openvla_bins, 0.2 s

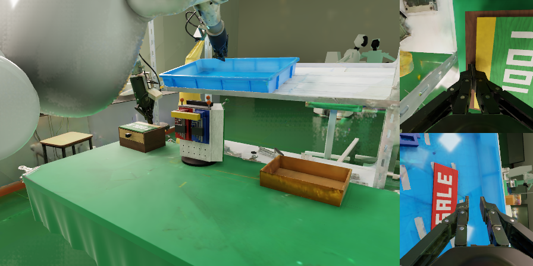R 108 -344 1235, 22 20 96, 40 -91 10, 18. L -238 -52 1305, 16 87 46, -57 46 -68, 0. Camera 422, 0 -96 -28

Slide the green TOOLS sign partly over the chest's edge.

128 128 128 128 128 128 49 123 130 121 128 128 128 0
